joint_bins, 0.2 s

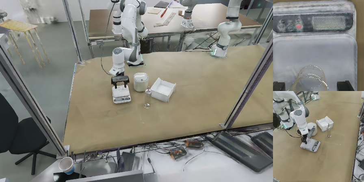R joints -5 14 -18 -131 8 144 -27, 490 -213 83, 0 0 -100, -1 -100 0, 64. Camera 1590 -277 1051, -72 13 -68, 18 98 0

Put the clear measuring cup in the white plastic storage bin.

128 128 128 128 128 128 128 97
